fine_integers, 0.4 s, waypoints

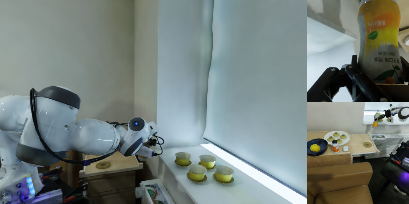R 590 -154 171, 69 45 -56, -41 89 20, 61. Camera -204 -847 558, 77 62 -13, 62 -78 -1
58964,-15360,17093,-3614,21764,4671,6079

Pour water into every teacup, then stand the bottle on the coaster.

54474,-3080,17293,-9852,19522,5872,2015
